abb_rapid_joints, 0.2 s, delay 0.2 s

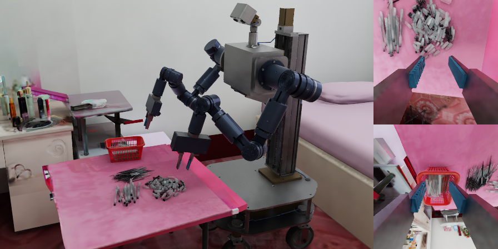R joints 138 -97 50 89 13 -115 49, 477 -266 177, 35 -2 -94, 8 100 0, 40. L joints -112 -95 139 -110 -10 112 37, 433 207 140, 24 -15 -96, -97 0 -24, 40. Camera 947 1678 908, -32 -88 -34, -94 34 0
T_ROB_R: MoveAbsJ [138.0,-96.7,49.7,88.5,12.8,-114.5,48.9], vmax, fine, tool0;
T_ROB_R: g_MoveTo 39.6;
T_ROB_L: MoveAbsJ [-112.5,-94.7,138.6,-109.5,-9.5,112.1,37.3], vmax, fine, tool0;
T_ROB_L: g_MoveTo 40.2;

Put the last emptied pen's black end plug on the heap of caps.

T_ROB_R: MoveAbsJ [137.8,-96.8,49.7,89.2,12.7,-115.0,48.9], vmax, fine, tool0;
T_ROB_R: g_MoveTo 39.8;
T_ROB_L: MoveAbsJ [-112.4,-95.0,139.0,-109.5,-9.3,112.0,37.1], vmax, fine, tool0;
T_ROB_L: g_MoveTo 40.3;
